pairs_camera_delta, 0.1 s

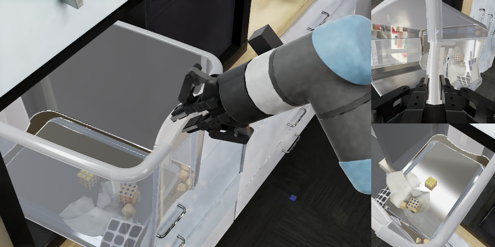R 2 -7 797, -62 25 74, 63 72 29, 15. Camera 855, 0 -69 -73

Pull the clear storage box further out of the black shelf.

position x=+2 y=+2 z=-1 rotation rx=-0.2 ry=+0.0 rz=+0.0 grip=-15
